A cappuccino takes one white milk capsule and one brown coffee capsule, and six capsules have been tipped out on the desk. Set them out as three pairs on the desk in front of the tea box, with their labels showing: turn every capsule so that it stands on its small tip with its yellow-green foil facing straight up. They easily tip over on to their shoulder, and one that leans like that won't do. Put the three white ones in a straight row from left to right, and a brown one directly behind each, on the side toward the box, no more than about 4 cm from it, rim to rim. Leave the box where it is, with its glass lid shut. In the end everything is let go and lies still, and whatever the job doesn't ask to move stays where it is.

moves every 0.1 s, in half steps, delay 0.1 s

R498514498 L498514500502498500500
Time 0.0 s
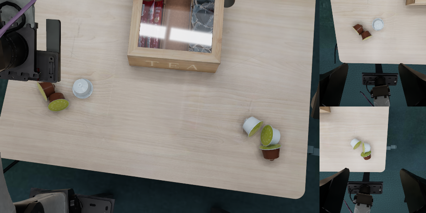C579 R583660287509588548599498485087 L445662306505590543599500489087

R496526496498498498500 L496528502506494502500
R489548491494496496500 L494550498510490501500
R485554487496494494500 L490552497518486503500
R485554485497494492500 L488546501526484502500
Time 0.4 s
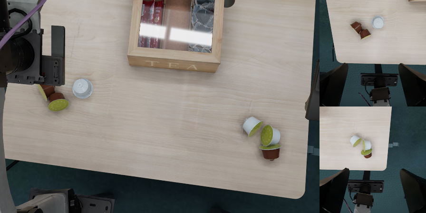C579 R582668286506591542599499487087 L445671305505592539600499490087

R489552487501494490500 L485544511530482504500
R493552492501494490500 L485544519532482504500
R494552494501494488500 L482546523532480504500
R494556494499496488500 L481548521530480504500
